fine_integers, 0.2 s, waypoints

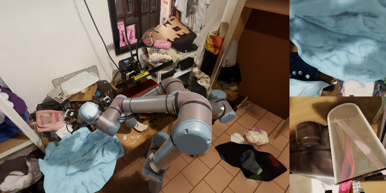R 575 334 124, 92 -25 -31, 31 94 16, 34. L 362 620 265, 56 10 -82, -18 98 0, 17. Camera -302 691 1018, 56 -47 -69, -64 -76 0
57524,33389,12400,4060,18423,-685,3361,36159,61984,26482,-2251,25232,673,1728

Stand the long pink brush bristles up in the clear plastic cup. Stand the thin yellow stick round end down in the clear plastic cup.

56501,33778,12951,4061,18419,-657,3245,36168,61990,26509,-2250,25230,675,1702
